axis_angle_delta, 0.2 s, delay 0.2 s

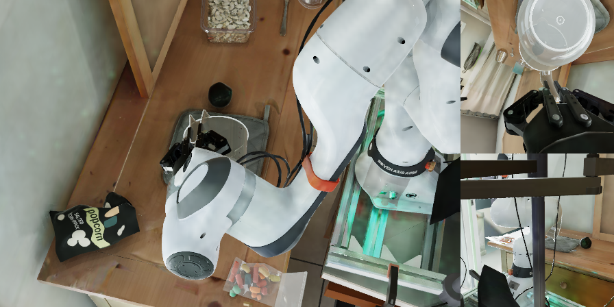R 400 175 189, 28 -86 -43, 83 44 -34, 16. Camera 172 698 1122, 14 -47 -87, -96 -29 0

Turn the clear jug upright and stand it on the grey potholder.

position: -1.9 -5.0 -0.6; rotation: -0.36 -0.87 -0.34 28.6; gripper: 0.0
